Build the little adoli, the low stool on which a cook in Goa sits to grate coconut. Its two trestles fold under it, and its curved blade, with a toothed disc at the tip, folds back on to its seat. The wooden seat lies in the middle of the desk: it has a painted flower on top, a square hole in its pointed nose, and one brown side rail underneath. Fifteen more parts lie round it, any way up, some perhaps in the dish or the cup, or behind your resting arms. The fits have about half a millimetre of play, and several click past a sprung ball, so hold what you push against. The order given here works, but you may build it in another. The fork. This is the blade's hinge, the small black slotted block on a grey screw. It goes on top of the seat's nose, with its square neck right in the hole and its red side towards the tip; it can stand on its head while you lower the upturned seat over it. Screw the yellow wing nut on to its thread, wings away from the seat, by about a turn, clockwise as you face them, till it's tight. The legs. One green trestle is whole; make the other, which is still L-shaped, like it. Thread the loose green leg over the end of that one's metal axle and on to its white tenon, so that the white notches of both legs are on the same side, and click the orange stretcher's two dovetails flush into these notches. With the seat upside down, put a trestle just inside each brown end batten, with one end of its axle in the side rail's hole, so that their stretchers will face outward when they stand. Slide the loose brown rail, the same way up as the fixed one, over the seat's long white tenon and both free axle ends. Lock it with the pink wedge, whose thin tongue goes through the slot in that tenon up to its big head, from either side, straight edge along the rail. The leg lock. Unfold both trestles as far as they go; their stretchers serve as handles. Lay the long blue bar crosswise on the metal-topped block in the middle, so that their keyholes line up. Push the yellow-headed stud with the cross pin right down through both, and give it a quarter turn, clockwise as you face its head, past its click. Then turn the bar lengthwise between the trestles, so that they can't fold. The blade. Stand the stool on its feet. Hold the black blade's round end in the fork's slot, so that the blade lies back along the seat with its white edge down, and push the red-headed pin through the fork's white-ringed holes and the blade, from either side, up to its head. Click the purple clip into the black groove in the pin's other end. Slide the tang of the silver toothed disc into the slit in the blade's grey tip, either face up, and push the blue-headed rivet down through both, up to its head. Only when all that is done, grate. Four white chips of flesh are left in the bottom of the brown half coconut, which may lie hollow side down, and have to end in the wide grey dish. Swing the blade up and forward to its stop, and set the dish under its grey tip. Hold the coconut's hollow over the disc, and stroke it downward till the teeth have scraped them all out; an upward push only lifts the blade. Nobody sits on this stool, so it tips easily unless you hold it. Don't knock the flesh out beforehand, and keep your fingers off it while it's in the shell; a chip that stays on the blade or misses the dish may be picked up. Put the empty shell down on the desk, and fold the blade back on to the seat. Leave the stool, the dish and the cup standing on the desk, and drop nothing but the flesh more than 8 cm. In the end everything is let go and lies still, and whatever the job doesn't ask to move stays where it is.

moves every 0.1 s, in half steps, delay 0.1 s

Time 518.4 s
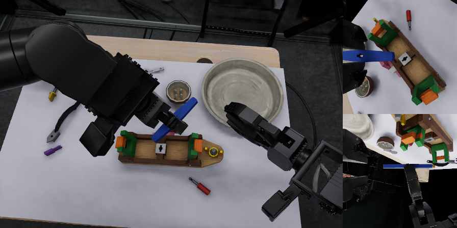C566 R533638314429524567474404507026e635582220 L504650312538591516431517570024e408573276

L487518485496476502490e484526491
L489518483496472502490
L491516484494478502490
L489518483494476502490
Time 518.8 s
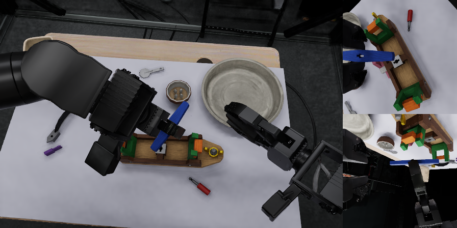C566 R533638314429524567474404506026e635582220 L501653309533592520419517556024e404577274

L487520485496470504490
L489518483494478504490
L489518483494478502490
L487518487496472502490
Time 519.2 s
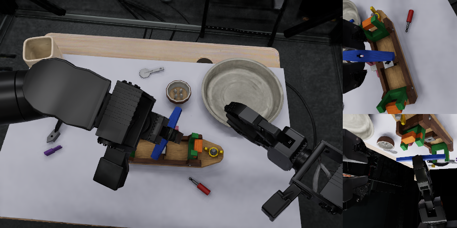C566 R533638314429524567474404506026e635582220 L499657307527593523410516541024e403579273

L489520481494476504490
L489518483494480504490
L491516486496480502490e494524494
L491516486496480502490e494526494
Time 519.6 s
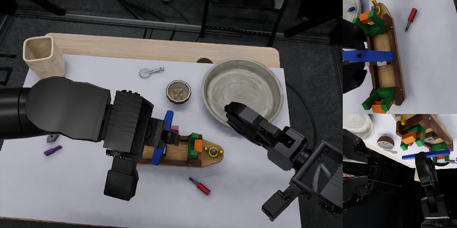C566 R533638314429524567474404506026e635582220 L496660304521595524404515524024e402582272

L495512490496484502490
L496510494498488500490
L498512494498490500490
L496514494498492500490
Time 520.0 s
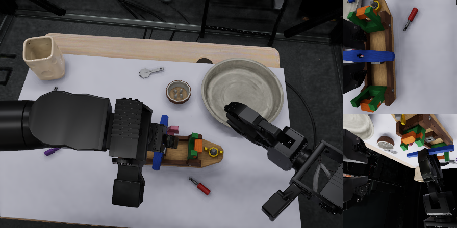C566 R533638314429524567474404506026e635582220 L495662302518595524402515514024e401586272

L496514496498492502490
L496512496498494502490
L500510496500496500490
L500510496
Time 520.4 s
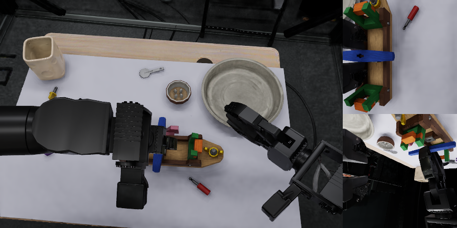C566 R533638314429524567474404506026e635582220 L495664302516596525401514509024e402587272

L500510496
L500510498
L502510500
L502510500
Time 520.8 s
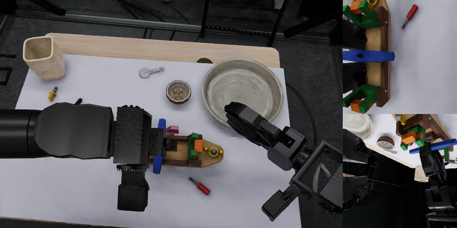C566 R533638314429524567474404506026e635582220 L495666301516596525401514509024e402588271

L502510500
L500510500
L500510500
L502510500
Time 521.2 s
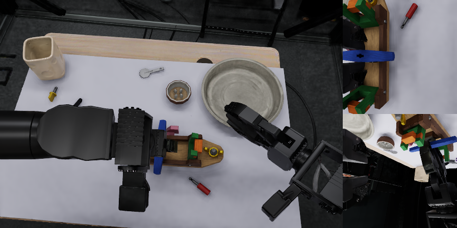C566 R533638314429524567474404506026e635582220 L495667301516596525401514509024e402589272

L502510500
L502510500
L500506500
hold
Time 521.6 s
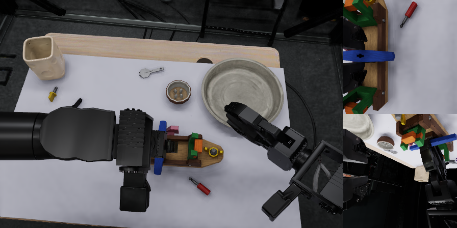C566 R533638314429524567474404506026e635582220 L495669301516596525401514509024e402590272

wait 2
L500504500498498500490
L498508502
L498508502
L498504500
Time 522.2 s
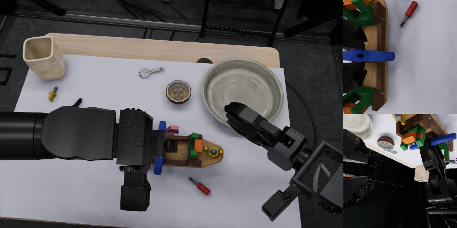C566 R533638314429524567474404506026e635582220 L495670301516596524401514508024e402590272

hold
hold
hold
L500502498
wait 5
L500502500
L500504500
hold
L500504498
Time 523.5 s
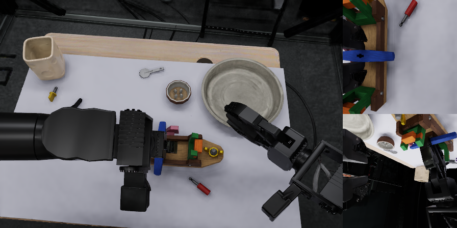C566 R533638314429524567474404506026e635582220 L495670301516596524401514508024e402590272

L500504498
L500504498
L500504498
L500504498
L500504498
L498504498
L498504498
L500504498
L500504498498500500514
L498504498498500500512
L498504498498500500510
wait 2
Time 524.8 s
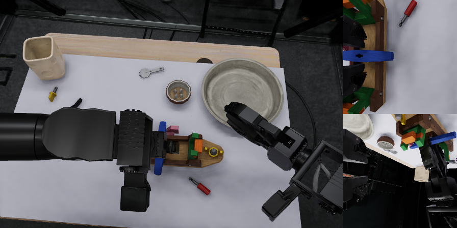C566 R533638314429524567474404506026e635582220 L495671301516596524401515508034e402590272

hold
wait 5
L490466496500496496500
L480430491498492494500
L474422505499480486500
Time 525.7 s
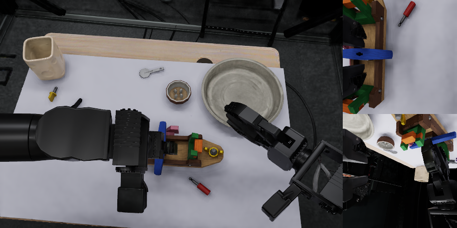C566 R533638314429524567474404506026e635582220 L492665299517596522401516505034e398589268

L469436516499470480500
L463450520497466480500
L465452518495468480500
L463456518497468480500
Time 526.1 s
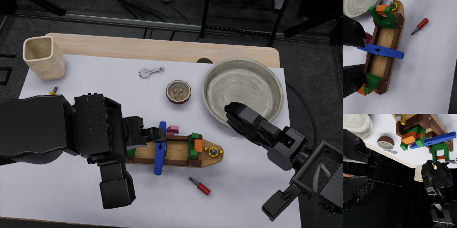C566 R533638314429524567474404506026e635582220 L486654302525594524406530482034e389585259

L463458518497468480500
L469470514497472482500
L473478513497478486500
L476482509497480488500
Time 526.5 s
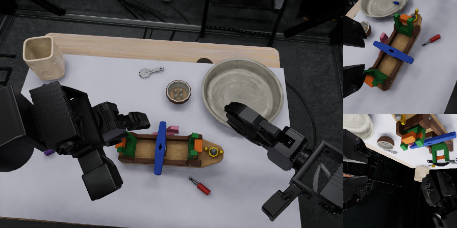C566 R533638314429524567474404506026e635582220 L479648305532591527416540464034e382583249

L486486509500486492500
L484492509499486490500
L480492509497480486500
L473492513497478488500
